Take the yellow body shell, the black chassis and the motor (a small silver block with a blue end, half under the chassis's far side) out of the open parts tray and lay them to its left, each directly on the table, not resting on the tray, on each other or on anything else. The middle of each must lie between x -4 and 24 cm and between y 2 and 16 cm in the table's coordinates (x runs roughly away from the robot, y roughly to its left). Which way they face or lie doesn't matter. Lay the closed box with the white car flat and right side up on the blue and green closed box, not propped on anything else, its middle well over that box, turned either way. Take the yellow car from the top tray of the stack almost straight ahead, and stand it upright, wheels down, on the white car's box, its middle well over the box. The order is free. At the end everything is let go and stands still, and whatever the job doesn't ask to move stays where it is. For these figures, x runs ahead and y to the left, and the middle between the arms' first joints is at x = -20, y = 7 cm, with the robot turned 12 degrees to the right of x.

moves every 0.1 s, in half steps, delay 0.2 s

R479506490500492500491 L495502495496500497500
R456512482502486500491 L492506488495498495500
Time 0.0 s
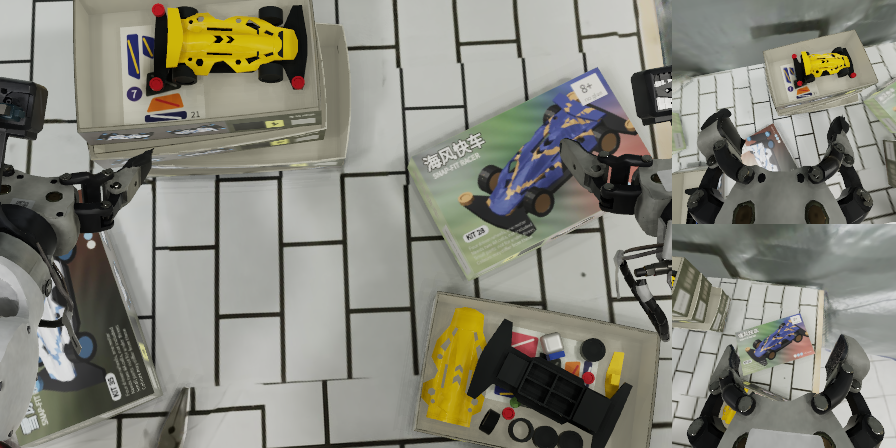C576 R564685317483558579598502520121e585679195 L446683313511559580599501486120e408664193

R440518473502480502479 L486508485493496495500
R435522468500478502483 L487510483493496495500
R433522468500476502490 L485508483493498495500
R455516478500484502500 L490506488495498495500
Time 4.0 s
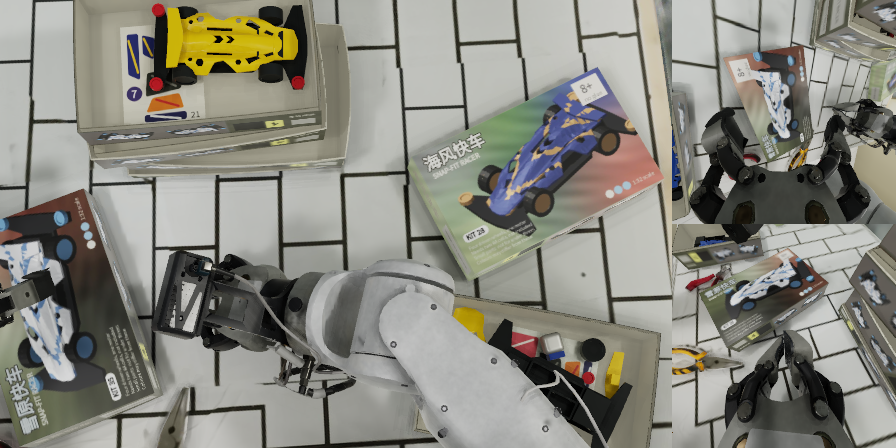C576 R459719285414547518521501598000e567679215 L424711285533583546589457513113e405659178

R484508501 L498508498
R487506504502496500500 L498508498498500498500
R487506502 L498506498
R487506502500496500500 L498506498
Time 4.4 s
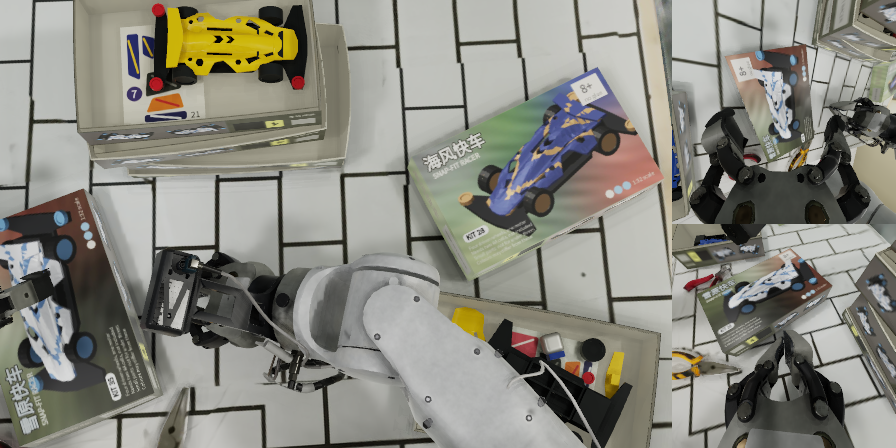C576 R456720286413547516519501598000e564679218 L424712285533583545589457514113e406659178

R487506502 L500504498
R493502503 L500504498
Le492494501
Le492494501
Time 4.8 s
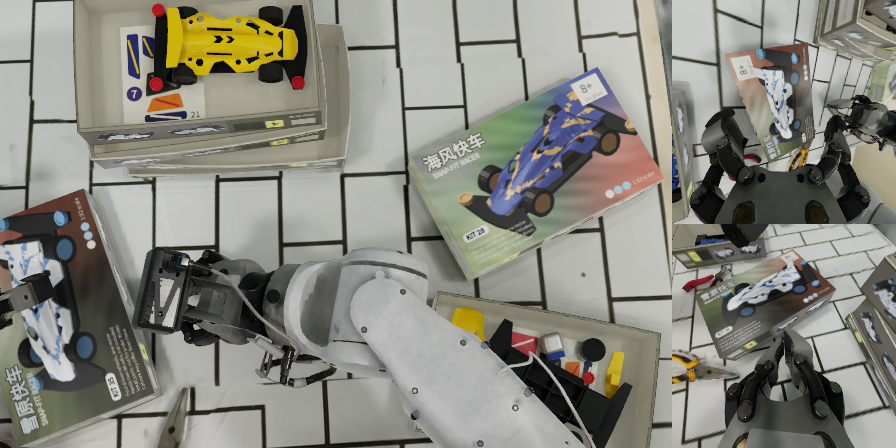C576 R454721286413547515517501599000e563678220 L423713285533583545589457514113e406659178

L498504498
hold
hold
hold
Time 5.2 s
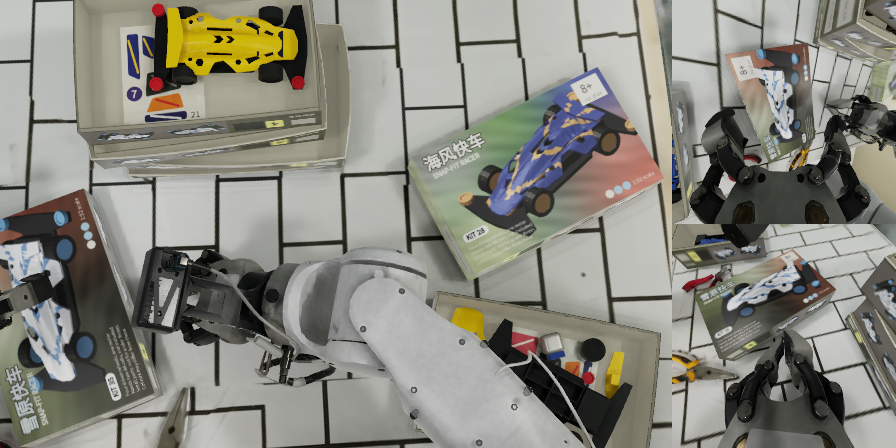C576 R454721286413547514517500599000e563678220 L423713285533583545589457515113e405658178

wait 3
R496506499 L502514498498498500500
R492514499 L504530499
R486522500 L507546497
R484524501500498498500 L509552497
R489516502 L507534497
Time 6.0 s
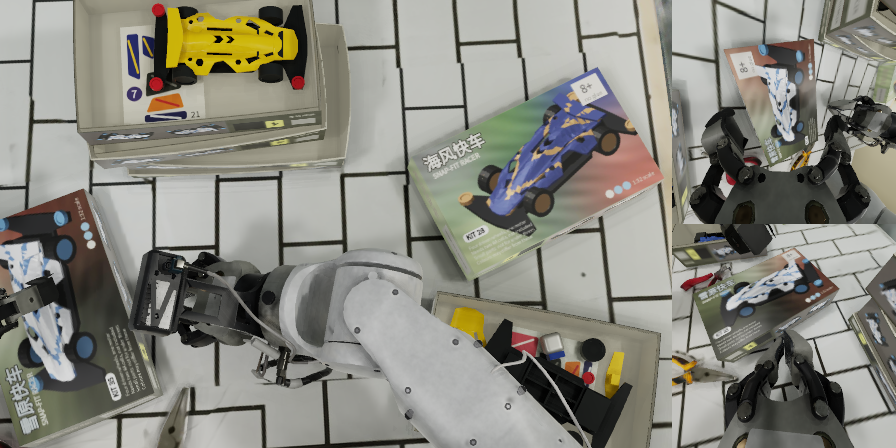C576 R453723286413547514516500599000e562678221 L424717284533583545589457516113e405659178

R491514503 L504528499
R489516502 L504530503
R488518500 L506532499
R491512503 L504522501
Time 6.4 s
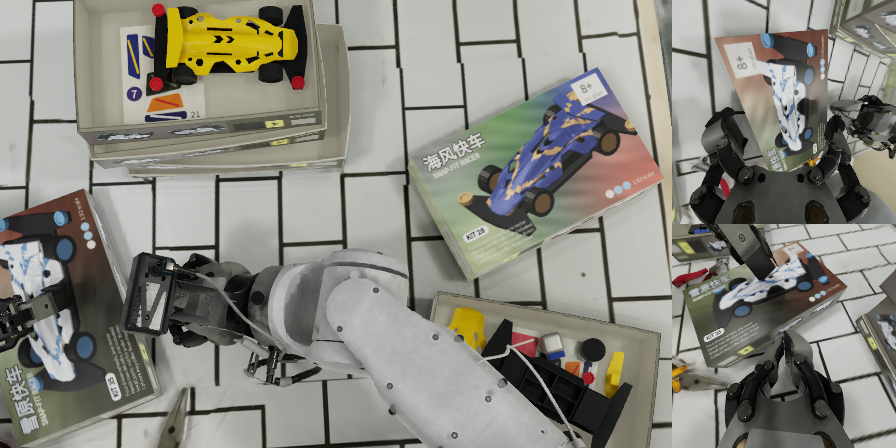C576 R450727286413547513515500599000e559677223 L424725284533583545589457516113e407660178

R490506498 L508510503
R488500498 L513502506
R490498498 L511498506
R492500499 L511496506
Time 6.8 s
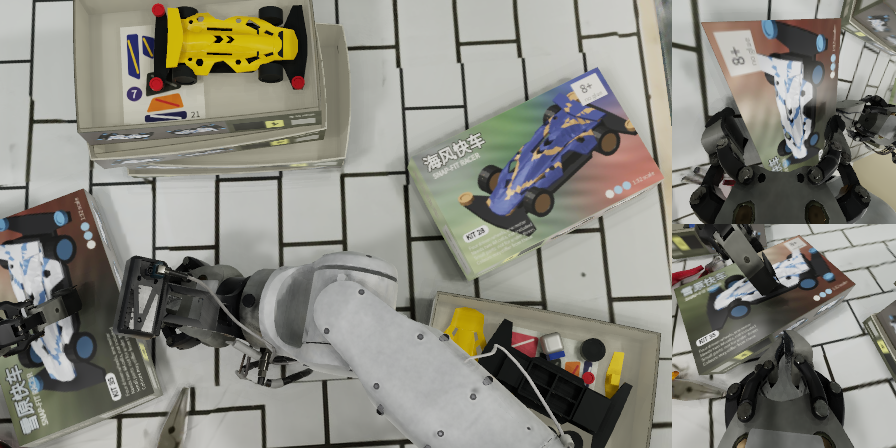C576 R448729286413548513515500599000e557676224 L426729284533584544589457516113e408661179

R490500498 L513496506
R490498498 L513496506
R489498496 L517496507
R487498496 L523494508
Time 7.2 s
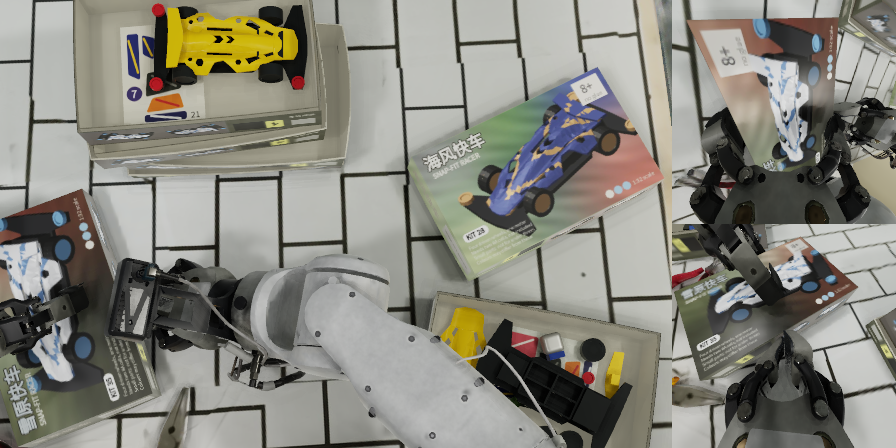C576 R447729286413548513515500599000e556676224 L427729284532584544589457517113e409662179

R487498494 L521494506
R489496492 L522494504
R491496492 L522494504503502496495
R491496492 L520494504503502496495
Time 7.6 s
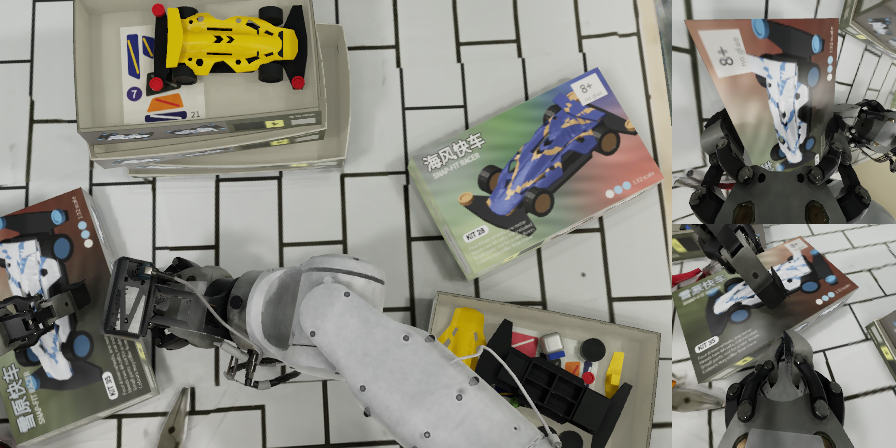C576 R446730286413548514516500599000e555676224 L427729285531584544589458518114e409662179

R491496492 L520494502
R491496492 L522494502501502494506
R491496492 L522492502
R492496490 L520494502
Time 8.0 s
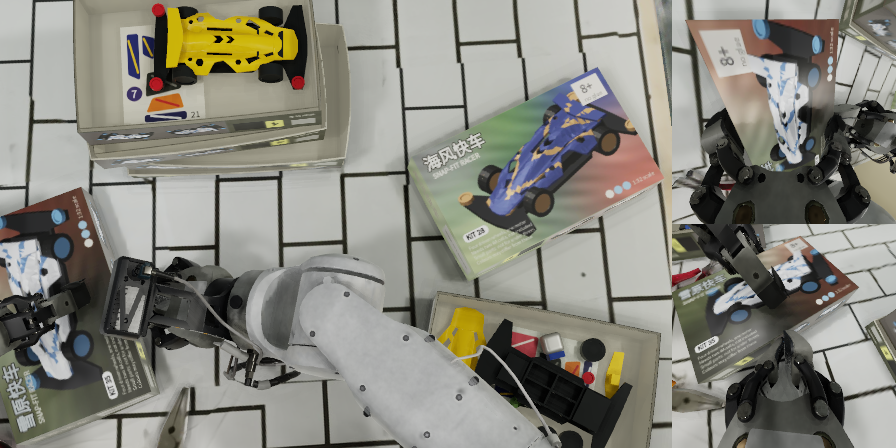C576 R446730286414548514516500599000e556676224 L427729285530584545589458518114e409662179

R490496490 L520494502
R494470487 L525468498
R497444483 L527442495
R507408481499500506500 L539408497505506497500
R520390477499502506500 L552390495505510497500
R527380476501504506500 L558380494505510497500
R529380475501504506500 L560380492503510496500
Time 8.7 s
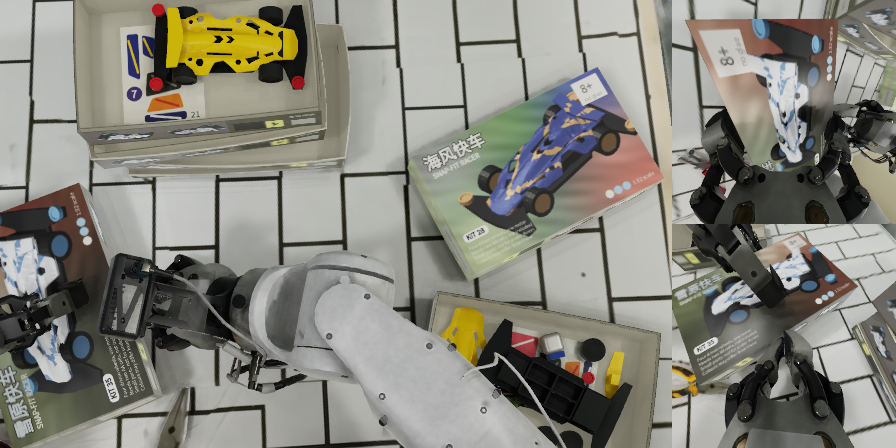C576 R449718285415550515517500599000e559678220 L430718284531584544589458518113e408660178

R536384480499504506500 L568384496503510496500
R542388483499504506500 L575386501505510497500
R558400494501504506500 L592400508505512495500e453476557
R571414498501504506500 L605412515505514497500e447472580
